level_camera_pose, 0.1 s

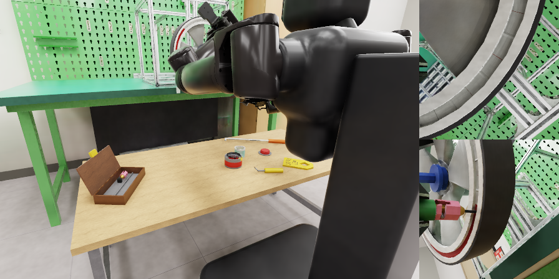R 60 70 1117, -83 -43 36, -55 77 -33, 22. L 3 -131 1173, -34 -4 94, 67 -72 21, 3. Camera 120, 0 33 94, 100 0 0
R515518529417457536445577467022 L501467543466496594567428521003

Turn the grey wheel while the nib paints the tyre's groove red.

R515517529417457536445577467009 L504469545468498595567429521002
